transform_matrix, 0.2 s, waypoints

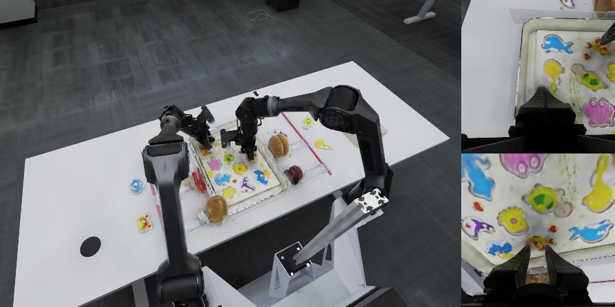R 325 -58 41, -10 -15 -98, 95 -32 -5, 27. L 461 39 21, 1 -55 -83, -100 -3 1, 0. Camera -97 217 748, 52 -24 -82, -43 -90 0
right matrix: 0.308 0.946 -0.098 0.325 0.936 -0.320 -0.146 -0.058 -0.170 -0.047 -0.984 0.041; gripper: 0.027
left matrix: 0.031 -0.999 0.014 0.461 -0.832 -0.033 -0.553 0.039 0.553 0.006 -0.833 0.021; gripper: 0.000

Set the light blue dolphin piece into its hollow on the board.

right matrix: 0.308 0.947 -0.086 0.326 0.937 -0.318 -0.145 -0.060 -0.165 -0.036 -0.986 0.053; gripper: 0.028
